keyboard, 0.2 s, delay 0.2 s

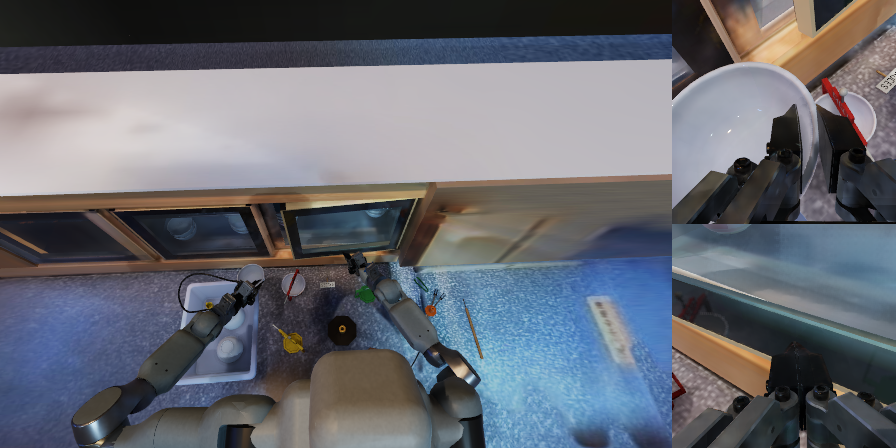R 43 1288 586, -55 42 72, 80 0 60, 0. L -292 1227 434, 41 56 72, 79 17 -59, 11. Camera 1508, 1 87 50, 100 -1 0

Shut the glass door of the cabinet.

R> a1 w6 L> x11
